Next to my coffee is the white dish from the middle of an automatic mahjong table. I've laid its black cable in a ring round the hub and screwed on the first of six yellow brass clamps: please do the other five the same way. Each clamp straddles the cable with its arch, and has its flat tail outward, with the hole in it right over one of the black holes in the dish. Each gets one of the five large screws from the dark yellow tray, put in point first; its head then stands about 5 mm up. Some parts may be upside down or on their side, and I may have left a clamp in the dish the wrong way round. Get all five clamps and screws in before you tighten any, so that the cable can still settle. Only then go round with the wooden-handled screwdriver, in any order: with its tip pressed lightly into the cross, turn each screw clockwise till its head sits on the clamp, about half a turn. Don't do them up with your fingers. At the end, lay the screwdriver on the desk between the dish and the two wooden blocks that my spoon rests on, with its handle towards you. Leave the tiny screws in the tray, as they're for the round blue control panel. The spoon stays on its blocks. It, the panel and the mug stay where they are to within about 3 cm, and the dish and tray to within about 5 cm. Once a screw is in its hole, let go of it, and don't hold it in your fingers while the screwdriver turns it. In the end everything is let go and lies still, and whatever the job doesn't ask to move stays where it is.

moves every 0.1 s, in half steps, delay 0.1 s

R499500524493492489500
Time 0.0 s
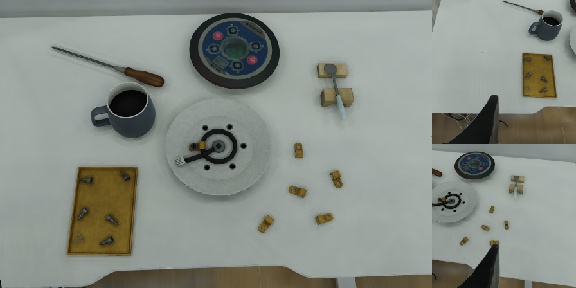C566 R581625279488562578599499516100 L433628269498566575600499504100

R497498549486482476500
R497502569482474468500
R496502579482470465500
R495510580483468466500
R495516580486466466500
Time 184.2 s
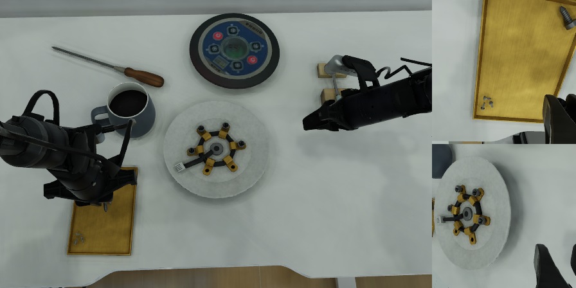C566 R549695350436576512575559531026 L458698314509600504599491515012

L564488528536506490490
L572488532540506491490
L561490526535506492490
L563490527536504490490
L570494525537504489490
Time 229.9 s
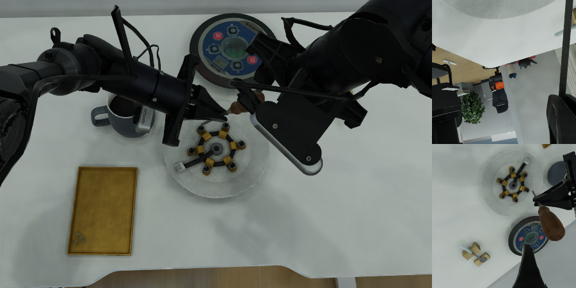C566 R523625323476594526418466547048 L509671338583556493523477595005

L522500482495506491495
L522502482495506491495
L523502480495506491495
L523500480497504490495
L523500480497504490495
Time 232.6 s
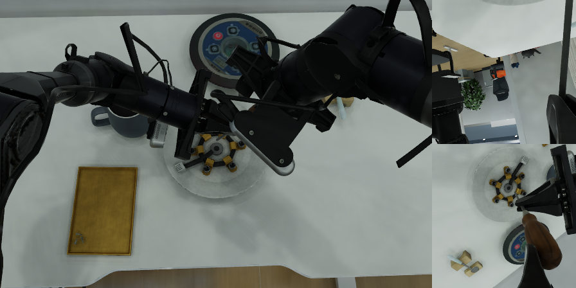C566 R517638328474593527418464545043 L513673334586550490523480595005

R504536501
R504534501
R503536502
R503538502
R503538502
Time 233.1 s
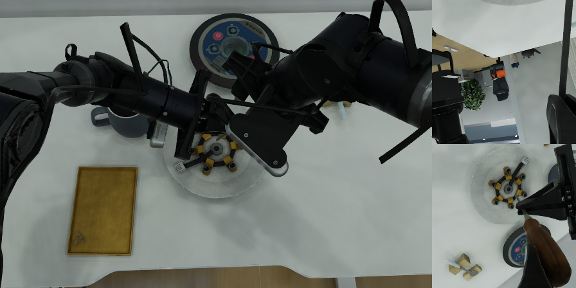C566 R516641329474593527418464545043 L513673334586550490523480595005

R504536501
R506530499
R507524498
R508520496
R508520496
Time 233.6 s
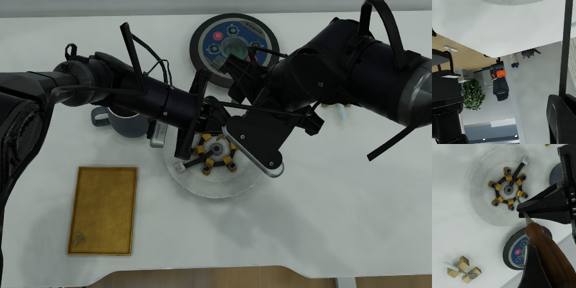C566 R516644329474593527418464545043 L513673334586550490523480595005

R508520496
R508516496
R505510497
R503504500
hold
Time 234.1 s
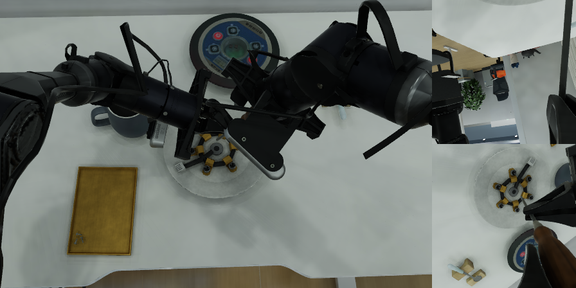C566 R517646329476594525418466547043 L513673334586550490523480595005

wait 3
R502500501
R503500500
R503500500500500500467
R503500500500500500467
R500498500502500501481
R499498502502500501490
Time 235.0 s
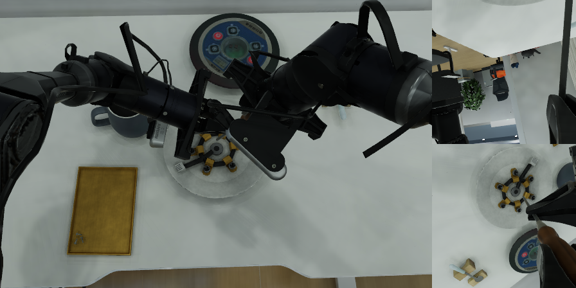C566 R517647329476594525418467547021 L513673334586550490523480595005

R500498500502500501490
R500498500502500501490
hold
hold
hold
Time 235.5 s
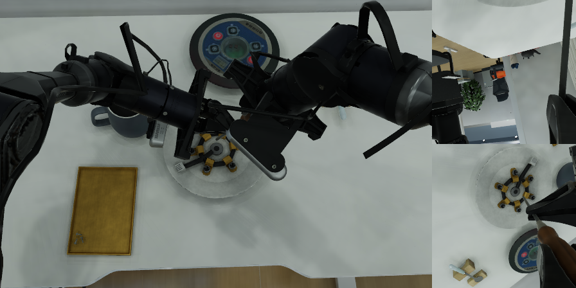C566 R517647329476594525418466547021 L513673334586550490523480595005

hold
L500498500500500500525
L500498500500500500525
L500500500500500500517
R499496502 L499502504
R499496502 L499502504
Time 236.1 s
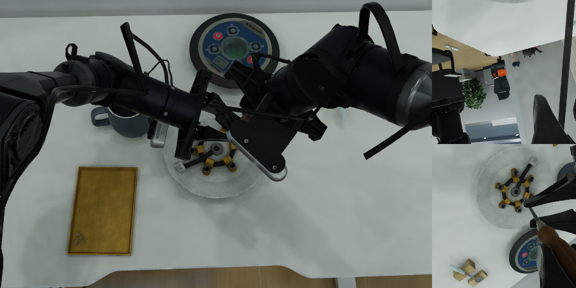C566 R518647329476594525418466547021 L513673333586549489524480595029

R499496502 L499502504
R499496502 L498504503
R499496502 L471490505
L445474508
L451478504
L439482516501500506500
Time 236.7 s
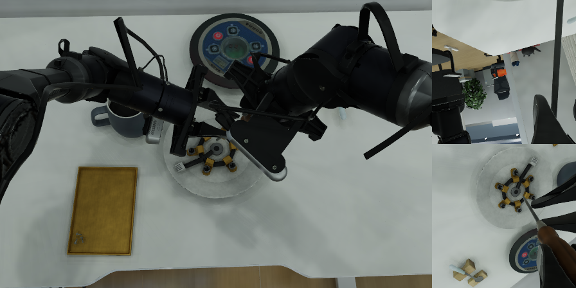C566 R518647329476594525418466547021 L509669335586549490523478595029

L432488525503502510500
L447490519504504508500
L453500540508504512500
L458512559514504518500
L460524573515504522500
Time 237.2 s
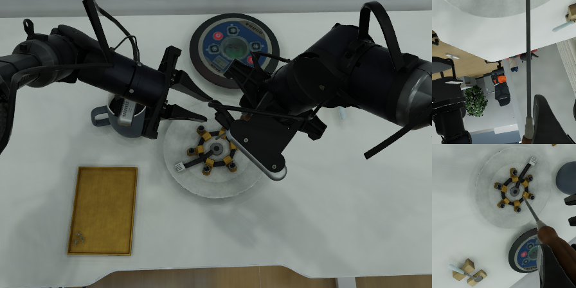C566 R517647329475594526418466547021 L500666343583555492526474593029

L469528549508504519500
R494500508497500498490 L466534549509502520500
R486498514495502496490 L461536559511500524500
R482500519494502495490 L458536572514500527500
R482508519492504494490 L455538579516498528500
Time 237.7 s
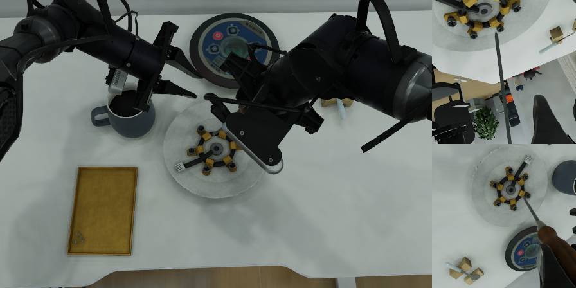C566 R515644331476594525418466547021 L495670355574567496533469589029

R482512519492504494490 L453540582518496529500
R484512518492504494490 L453538578518496529500
R479512519491504493490 L465532551511496519500
R476510524491504493490 L474524526504496511500
R473510527489506491490 L484520510501496506500
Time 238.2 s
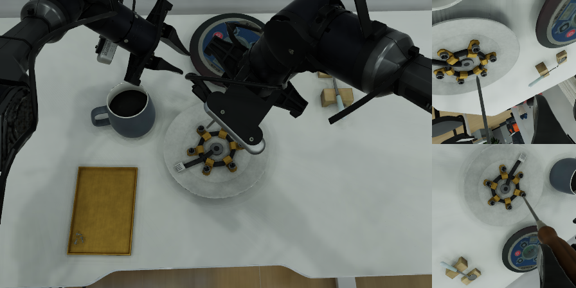C566 R511644336479595522418470549021 L490673367564577503538465586029

R472510526489506491490 L487516507
R473510524489506491490 L487514507
R474510526489506491490 L487514507
R485512516493504492490 L491512505
R484512513493504492490 L492510504
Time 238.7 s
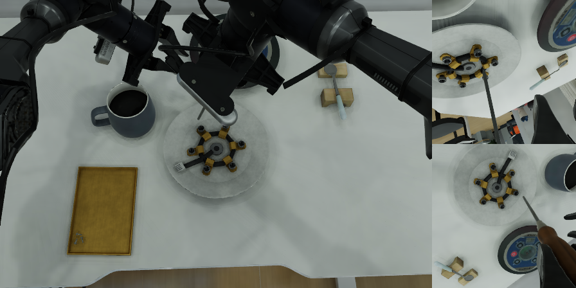C566 R505644343483597518419476553021 L488675367563578503538466586029

R486512512493504492490 L496506502
R486510514492504494490
R491512508494502495490
R496514502494502495490
R500514497497502495490
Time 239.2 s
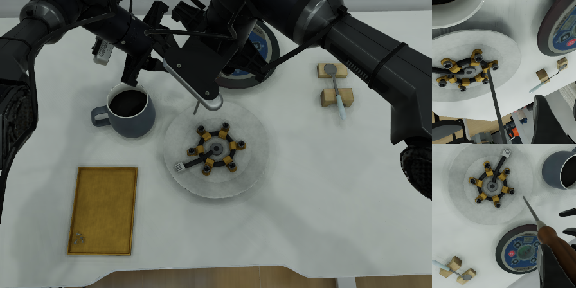C566 R502643346485598516419479555021 L488676368563578503538466586029

R501520496497500495490
R501524496497500495490
R502530497495500493490
R502530497494502495490
R502528497494502495490
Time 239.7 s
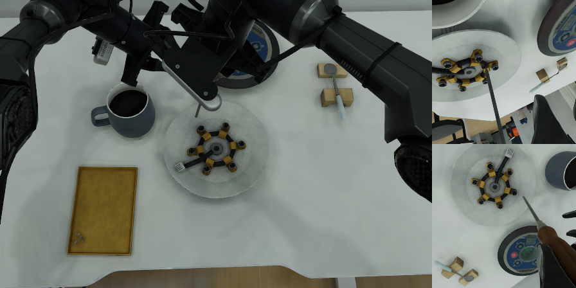C566 R502645346487598514419481555021 L488676368563578503538466586029

R501526496497500495490
R498520496
R500518497
R502516497
R502514497
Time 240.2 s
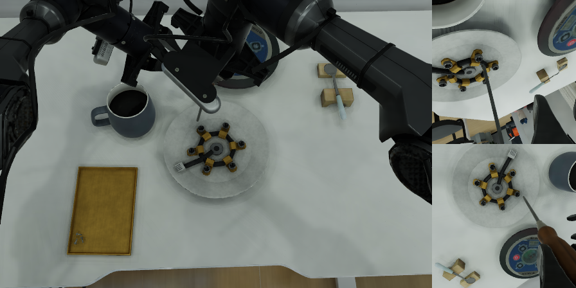C566 R502647346488598513419482556021 L488676368563578503538466586029

R502514497
R502514497
R501514496
R501510496
R500506497
R501504496
R501504498
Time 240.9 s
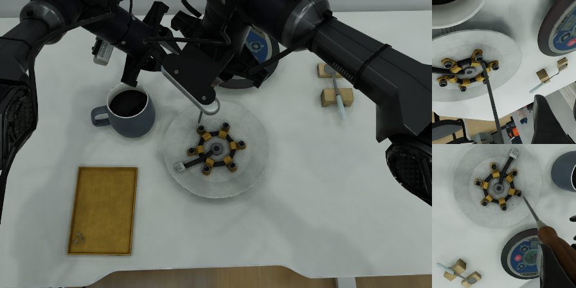C566 R502648346489599513419483556021 L488676367563578503538466586029

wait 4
R501502498
R501504498
R501504498
R500502500500500500490
R499500502
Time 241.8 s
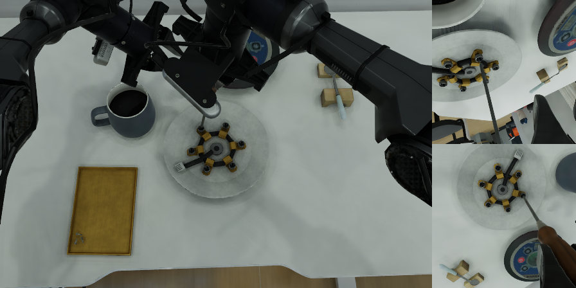C566 R503650345490599512419485556021 L488676367563578503538466586029

R499500502
R498500503
hold
R498498503
R498498503
R498498503
hold
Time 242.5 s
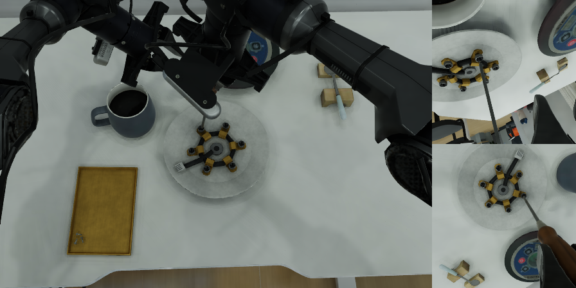C566 R503650345490599512419485556021 L488676367563578503538466586029

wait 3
R500502500498500499490
R500504500
R500506500
R500506500
R500508500497500498490
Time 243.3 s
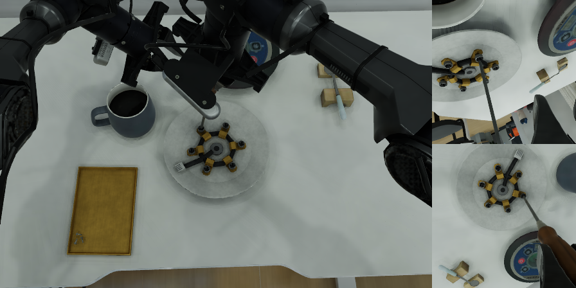C566 R503650345490599512419485556021 L488676367563578503538466586029

R500510500
R500506500
hold
hold
hold
hold
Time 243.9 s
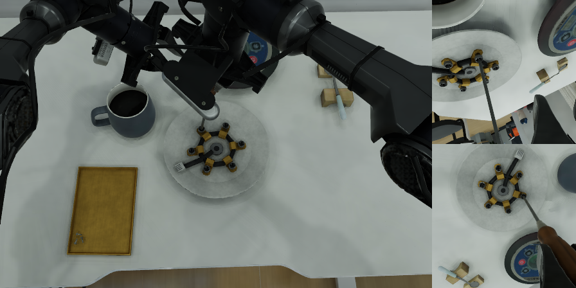C566 R503652345490599511418486556021 L488676367563578503538466586029

R500502500
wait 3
R499516502
R499518502
R499520502495544506490
R500522500488588511490
R500522500485620516490
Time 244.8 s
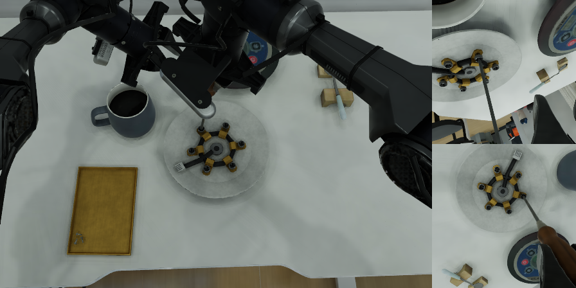C566 R503652346490599511431485570021 L488676367563578503538466586029

R500524500483630515490
R500524500483634515490
R500524500482634516490
R501524498482634516490
R500524497482634516490
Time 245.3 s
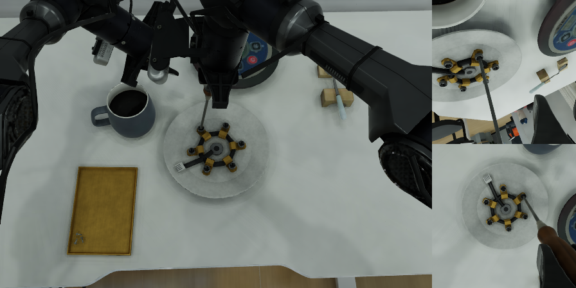C566 R503652346490599512517490598021 L488676367563578503538466586029

R498524499482634516490
R500524500482634516490
R500524500482634516490
R498524499482634516490
R498524499482634516490
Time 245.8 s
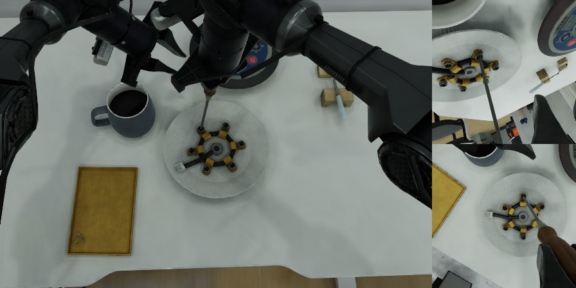C566 R503653345491599511590503544021 L488676367563578503538466586029

R498524499482634516490
R498524499482634516490
R498524499482634516490
R498522499482634516490
R496522499482634516490
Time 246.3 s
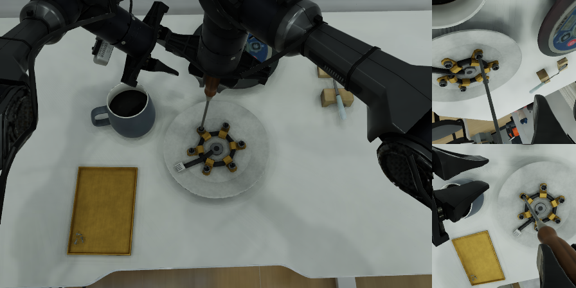C566 R503653345491599511587513452021 L488676367563578503538466586029

R496522499482634516490
R498522499482634516490
R498524499487592513490
R497524500492548507490
R496524499496514502490
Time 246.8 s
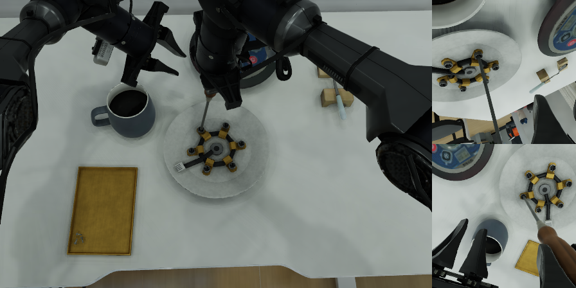C566 R503653344491599511528513405021 L488676367563578503538466586029

R496524499
R497524500
R497524500
R500500500500500500490
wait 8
R502490497
R505476494503500502490
R506466492
R510456490505500504490
R508458493511454499490
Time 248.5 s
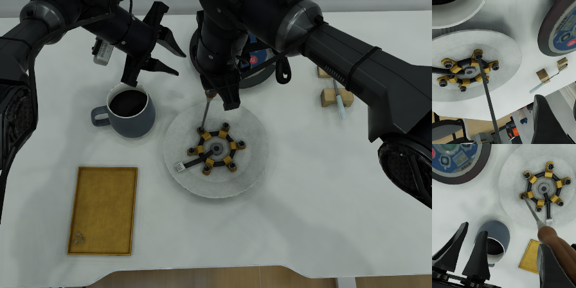C566 R503652344491599511528513405021 L488676367563578503538466586029

R507464495516408490490
R502474497521370483490
R502478497521358481490
R504478498522354479490
R505478497522354479490
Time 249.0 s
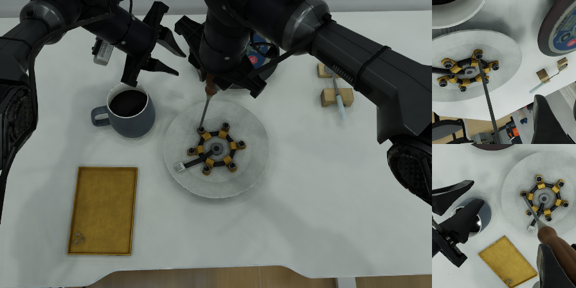C566 R503650344489599512582516445021 L488676367563578503538466586029

R506478499522354479490
R507478501522354479490
R525476507515400484490
R540474514509446492490
R540474514505480497490
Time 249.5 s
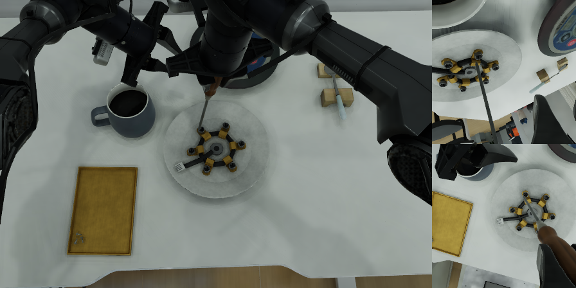C566 R505650344489599511593506535021 L488676367563578503538466586029

R544476515502494497490
R538478513
R535480510501498496490
R532482508
R528482507
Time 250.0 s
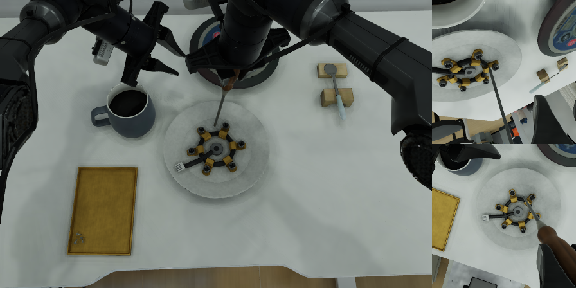C566 R511650346491599510593505536021 L488676367563578503538466586029

R522480505508450493490
R518478504513404487490
R512476502518368484490
R509476502519358482490
R510476503519354482490
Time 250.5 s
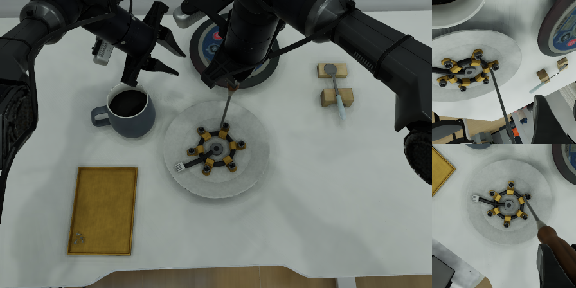C566 R513651347492599508556498583021 L488676367563578503538466586029

R509478505519354482490
R508476503521354483490
R508476503521354483490
R506476505521354483490
R506476505521354483490
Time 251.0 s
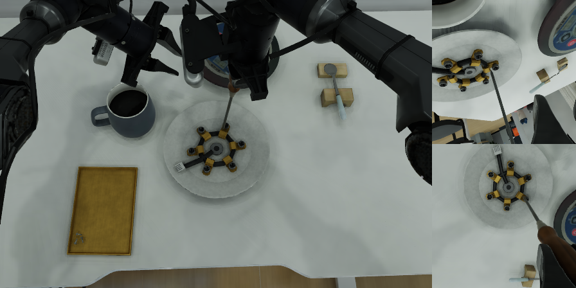C566 R512650347492599508458489590021 L488676367563578503538466586029

R506482505514400488490
R506488505509448495490
R506490505504484498490
R508494503
R508492503
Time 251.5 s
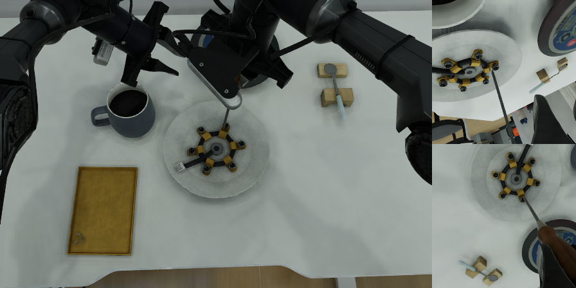C566 R512651347493599509424489564021 L488676367563578503538466586029

R508492503
R508492503
R508490503
R508490503
R508490503
R508492503
R506492502
R503492502
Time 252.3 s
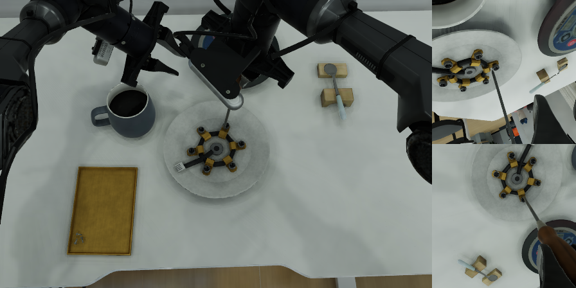C566 R513651347493599509423489563021 L488676367563578503538466586029

R500492503
R499494502
R499494502
R497496500
R500496500
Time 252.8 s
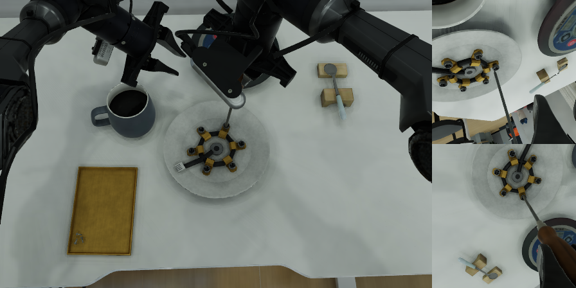C566 R513650347493599509423489563021 L488676367563578503538466586029

R500498500
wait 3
R499500502
R499502502
R500502503
R499502504
R501502506
R498502506
